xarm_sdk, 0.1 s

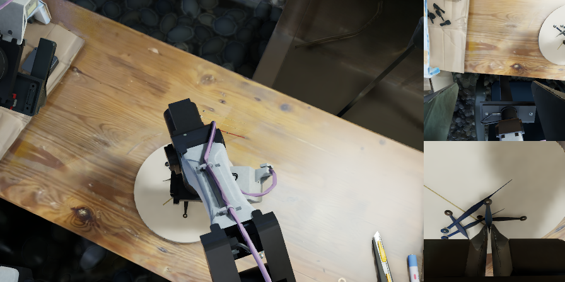R 282 42 22, -1 -1 -100, -95 -31 2, 4. L 271 279 327, 48 2 -87, 2 -100 -1, 87. Camera 20 -113 1111, 33 12 -94, 35 -94 0
right.set_servo_cartesian([282.3, 42.3, 21.8, 179.1, -0.4, -72.0])
right.set_gripper_position(36)
left.set_servo_cartesian([270.9, 278.9, 326.6, -179.2, -29.0, 0.5])
left.set_gripper_position(850)

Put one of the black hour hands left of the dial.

right.set_servo_cartesian([285.6, 43.8, 41.7, 181.4, 0.8, -71.9])
right.set_gripper_position(6)
left.set_servo_cartesian([271.0, 278.8, 326.8, -179.2, -29.1, 0.5])
